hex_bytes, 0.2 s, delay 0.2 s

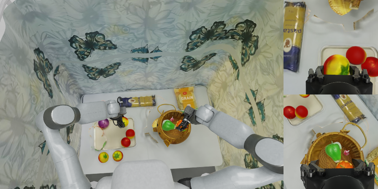R 209 1158 323, -28 95 14, 44 0 90, 89. L -151 1263 356, 17 98 3, 14 1 -99, 64. Camera 1386, -2 91 41, 100 2 0

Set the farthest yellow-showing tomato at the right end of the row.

8008008008008008000008659618127BA80C9D2BDC
